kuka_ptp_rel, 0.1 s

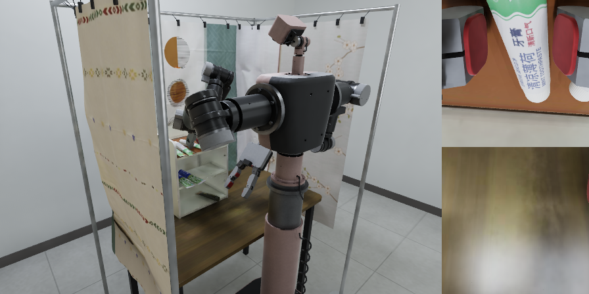R joints -86 96 90 -97 36 98 -86, 298 3 122, 0 66 -75, 100 0 1, 106. L joints -149 -114 -59 83 10 -117 -40, 505 102 339, 57 5 -82, -10 99 0, 47. Camera -596 848 805, 72 -60 -34, -64 -77 0

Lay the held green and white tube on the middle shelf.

R: GRIP(105.8)
L: PTP_REL {A1 0.07, A2 0.16, A3 0.02, A4 0.29, A5 -0.09, A6 -0.16, A7 0.02}
L: GRIP(42.4)
